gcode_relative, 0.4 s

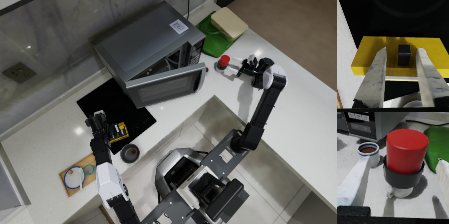R 373 -632 102, 95 32 -3, 32 -95 -1, 81. L 527 156 106, 49 -19 -85, -35 -94 1, 35. Camera 164 69 926, 26 -23 -94, -66 -75 0

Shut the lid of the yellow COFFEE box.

T1 G91 G1 X0.3 Y0.2 Z0.0 A0.1 B0.0 C0.0 S82.0
T2 G91 G1 X0.5 Y0.0 Z0.6 A0.2 B0.2 C0.2 S25.5
